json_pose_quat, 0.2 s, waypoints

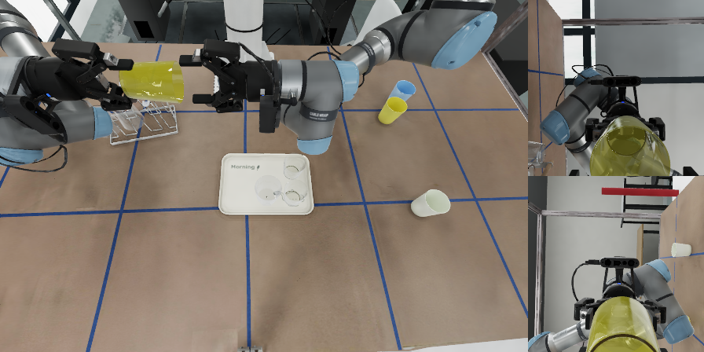R 462 -200 391, 1 100 -1, 0 -1 -100, 65. L 463 -111 389, -1 -100 0, 0 0 100, 88. Camera 807 4 704, -41 7 -91, 6 100 5
{"right": {"position": [0.462, -0.200, 0.391], "rotation": [0.705, -0.709, 0.006, -0.003], "gripper": 0.065}, "left": {"position": [0.463, -0.111, 0.389], "rotation": [0.707, 0.707, -0.001, -0.003], "gripper": 0.088}}

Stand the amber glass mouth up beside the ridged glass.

{"right": {"position": [0.462, -0.193, 0.391], "rotation": [0.707, -0.707, 0.005, -0.006], "gripper": 0.024}, "left": {"position": [0.463, -0.117, 0.389], "rotation": [0.707, 0.707, -0.003, -0.003]}}
